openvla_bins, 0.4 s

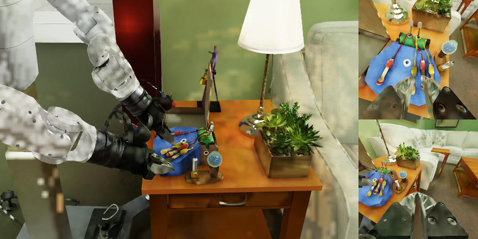R -29 126 866, 78 30 55, 39 45 -80, 7. L -25 68 1093, 56 68 48, 28 39 -88, 13. Camera 681, 0 -87 -49

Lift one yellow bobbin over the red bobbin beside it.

128 128 128 128 128 128 16 121 127 134 131 133 131 33
